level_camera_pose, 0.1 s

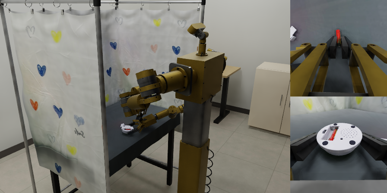R -137 856 1633, -91 32 -27, -29 1 96, 85. L -52 854 1816, -25 91 34, 80 0 60, 10. Camera 875, 0 34 94, 100 0 0
R466714658409532473471501596085 L487713704475591534580500560010

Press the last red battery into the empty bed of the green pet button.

R466714659409532474472500596044 L487713704475591534580500560000
